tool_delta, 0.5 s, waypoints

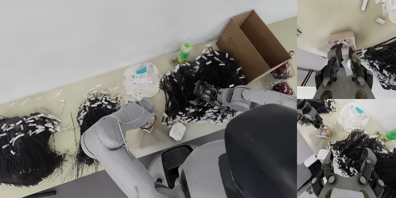R 235 921 281, -71 65 28, 37 0 93, 89. L -17 1071 174, 2 100 0, 57 -1 82, 15. Camera 1156, 0 96 26, 100 0 0

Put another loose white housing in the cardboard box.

R500500500500500500502 L599551539500501516501
